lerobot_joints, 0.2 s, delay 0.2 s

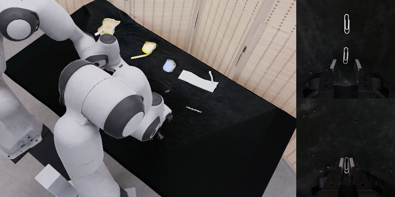R joints -19 6 15 -166 -12 172 -29, 336 -255 22, 0 0 -100, -15 -99 0, 7. L joints -9 21 -10 -138 9 159 19, 465 86 22, 0 0 -100, -100 0 0, 27. Camera -70 -540 1130, 43 33 -84, 60 -80 0
{"right_j1.pos": -18.9, "right_j2.pos": 5.8, "right_j3.pos": 14.7, "right_j4.pos": -166.2, "right_j5.pos": -11.9, "right_j6.pos": 171.8, "right_j7.pos": -28.6, "right_grip.pos": 8, "left_j1.pos": -8.6, "left_j2.pos": 21.1, "left_j3.pos": -9.5, "left_j4.pos": -137.8, "left_j5.pos": 9.4, "left_j6.pos": 158.6, "left_j7.pos": 18.8, "left_grip.pos": 32}

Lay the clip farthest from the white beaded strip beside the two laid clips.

{"right_j1.pos": -22.0, "right_j2.pos": 1.8, "right_j3.pos": 20.2, "right_j4.pos": -166.7, "right_j5.pos": -2.7, "right_j6.pos": 168.4, "right_j7.pos": -33.6, "right_grip.pos": 0, "left_j1.pos": -4.4, "left_j2.pos": 11.1, "left_j3.pos": -11.9, "left_j4.pos": -140.7, "left_j5.pos": 4.8, "left_j6.pos": 151.2, "left_j7.pos": 24.7, "left_grip.pos": 79}
